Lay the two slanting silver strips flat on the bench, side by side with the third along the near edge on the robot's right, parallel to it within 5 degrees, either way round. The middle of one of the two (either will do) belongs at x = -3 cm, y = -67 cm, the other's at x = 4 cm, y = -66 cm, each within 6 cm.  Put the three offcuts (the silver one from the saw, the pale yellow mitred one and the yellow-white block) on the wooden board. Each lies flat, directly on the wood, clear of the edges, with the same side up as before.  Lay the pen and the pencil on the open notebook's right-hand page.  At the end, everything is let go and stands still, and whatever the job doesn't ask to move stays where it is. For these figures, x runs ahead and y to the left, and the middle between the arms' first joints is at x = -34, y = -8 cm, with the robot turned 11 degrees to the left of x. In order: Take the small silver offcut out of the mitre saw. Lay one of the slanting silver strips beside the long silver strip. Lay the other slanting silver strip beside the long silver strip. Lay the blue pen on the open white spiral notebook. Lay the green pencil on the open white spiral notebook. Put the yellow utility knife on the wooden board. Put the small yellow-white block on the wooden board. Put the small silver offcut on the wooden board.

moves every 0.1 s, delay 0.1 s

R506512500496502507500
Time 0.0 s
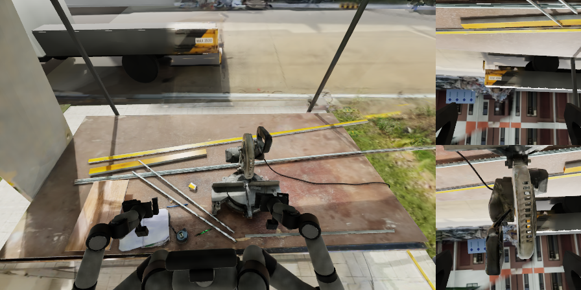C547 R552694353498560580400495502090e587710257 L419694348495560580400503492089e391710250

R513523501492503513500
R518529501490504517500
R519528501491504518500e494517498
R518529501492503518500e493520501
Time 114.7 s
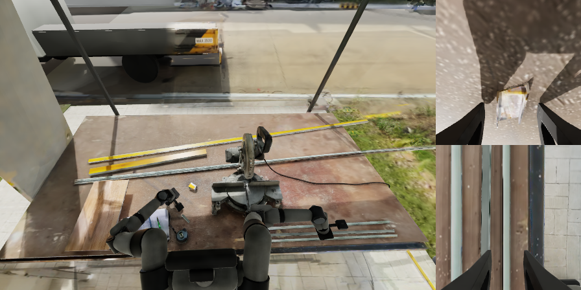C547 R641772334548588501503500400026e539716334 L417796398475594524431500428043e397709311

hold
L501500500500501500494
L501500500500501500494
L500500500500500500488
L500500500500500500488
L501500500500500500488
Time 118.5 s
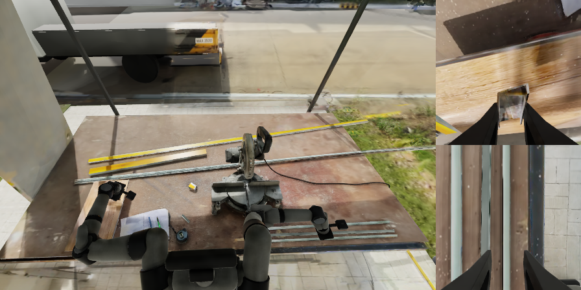C547 R641772334548588501503500400026e539716334 L346761385466594507481500402021e383688297

L464501494500492501500
L479498498500495501500
L492506502500498500500
L494514502500498499500
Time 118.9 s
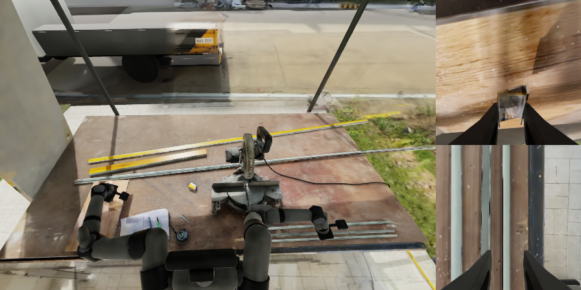C547 R641772334548588501503500400026e539716334 L335763383465594503489499401021e384691300

L492516499
L495513501501498499500
L496509502
L496506502
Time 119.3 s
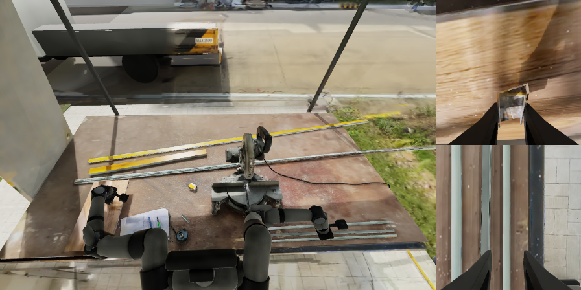C547 R641772334548588501503500400026e539716334 L332769382466594502492499400021e386696303

L497503502
L500502504
L500503504e502507502
L500504502
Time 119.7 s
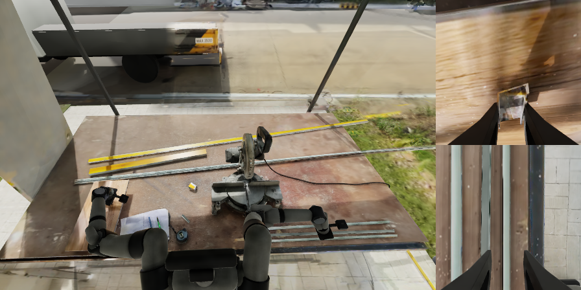C547 R641772334548588501503500400026e539716334 L331771382466594502492500400021e388698305

L501508499
L502508498
L502505499
hold
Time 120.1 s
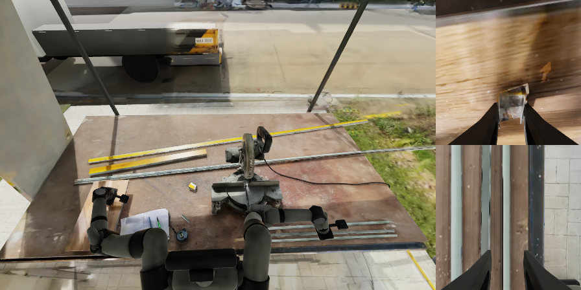C547 R641772334548588501503500400026e539716334 L331773383466594503492500400021e388699306

hold
hold
L499499500499500501538
L499500500499500501538
L501500500500500500526
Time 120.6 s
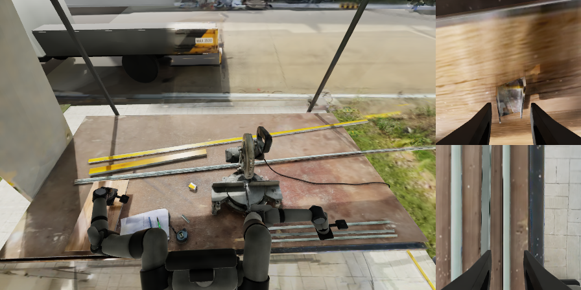C547 R641772334548588501503500400026e539716334 L331774382465594502492499400042e388700306

L501498501500500500506
L500498501
hold
hold
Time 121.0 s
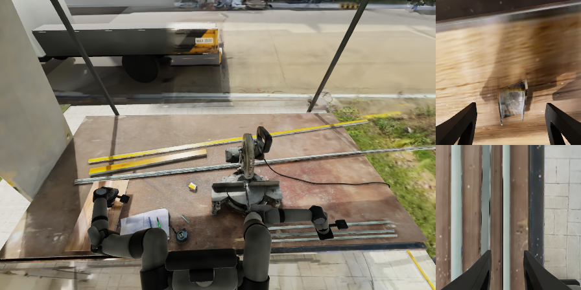C547 R641772334548588501503500400026e539716334 L331774383465594502492500400057e388699305

L507480502
L515460504500501499500
L522464507501503499500
L523482504500502500500
